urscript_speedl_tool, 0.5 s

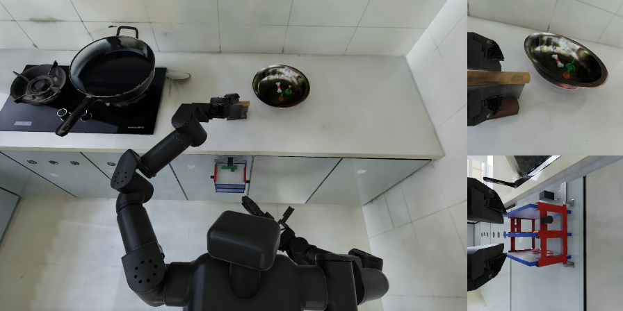R 48 1148 371, -69 -1 72, 0 100 1, 31. L 13 878 714, 51 60 62, 2 71 -70, 20. Camera 961, 0 88 47, 100 0 0

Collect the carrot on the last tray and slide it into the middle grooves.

speedl(in_tool([-0.002, -0.001, -0.036, 0.00, 0.00, 0.00]), a=5) # right
rq_move(131) # right
speedl(in_tool([0.002, -0.002, 0.001, 0.00, 0.00, 0.01]), a=5) # left
rq_move(236) # left
